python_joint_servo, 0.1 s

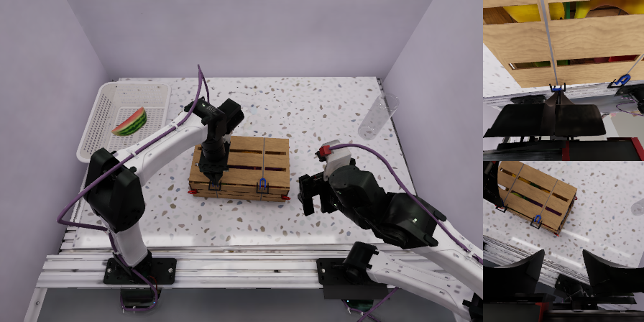R joints 53 42 52 -53 23 21, 164 -175 212, 72 30 -62, 38 -93 0, 86. L joints -38 105 91 -74 1 -32, 234 88 128, 2 -2 -100, -11 -99 2, 0. Camera -118 14 850, 50 0 -87, 0 -100 0
right.servo_j([0.930, 0.724, 0.904, -0.932, 0.408, 0.361])
right.gripper.move(0.086)
left.servo_j([-0.670, 1.832, 1.585, -1.296, 0.013, -0.558])
left.gripper.move(0.000)

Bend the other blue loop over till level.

right.servo_j([0.922, 0.736, 0.904, -0.903, 0.403, 0.349])
right.gripper.move(0.087)
left.servo_j([-0.646, 1.877, 1.648, -1.305, -0.024, -0.533])
